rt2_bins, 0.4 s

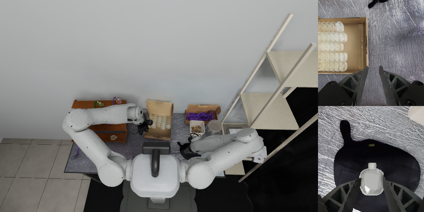R 253 -240 38, 19 8 -98, 41 -91 0, 35. L 330 82 215, 2 -25 -97, -99 11 -5, 24. Camera -170 -35 1308, 54 3 -84, 3 -100 -2

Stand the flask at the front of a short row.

0 135 150 155 138 110 129 181 128 128 128 128 128 128 183
